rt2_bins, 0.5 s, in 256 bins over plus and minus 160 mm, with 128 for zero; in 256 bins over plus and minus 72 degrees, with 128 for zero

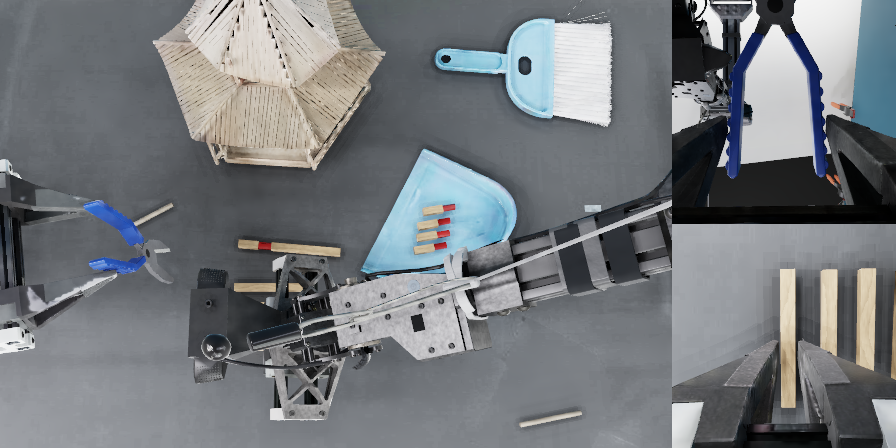R -77 65 19, -1 41 -91, 100 2 0, 9. L -15 198 197, 20 -97 -14, 98 20 0, 52. Camera -171 -8 809, 27 1 -96, 2 -100 -1

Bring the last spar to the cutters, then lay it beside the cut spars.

0 130 127 141 128 128 128 203 128 128 128 128 128 128 70
